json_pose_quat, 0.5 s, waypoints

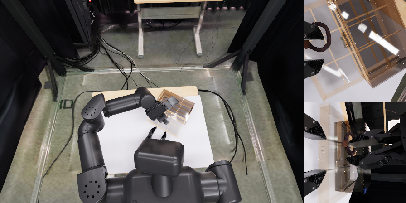R 358 -35 68, 83 -51 -21, -53 -85 -1, 32. L 411 -62 116, 16 -26 -95, -85 -53 0, 6. Camera -22 34 1206, 46 -2 -89, -5 -100 0
{"right": {"position": [0.358, -0.035, 0.068], "rotation": [0.169, 0.748, -0.215, 0.605], "gripper": 0.032}, "left": {"position": [0.411, -0.062, 0.116], "rotation": [0.076, 0.864, -0.480, 0.133], "gripper": 0.006}}

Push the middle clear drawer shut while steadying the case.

{"right": {"rotation": [0.167, 0.750, -0.210, 0.605], "gripper": 0.000}, "left": {"position": [0.415, -0.062, 0.096], "rotation": [0.075, 0.865, -0.479, 0.130], "gripper": 0.000}}
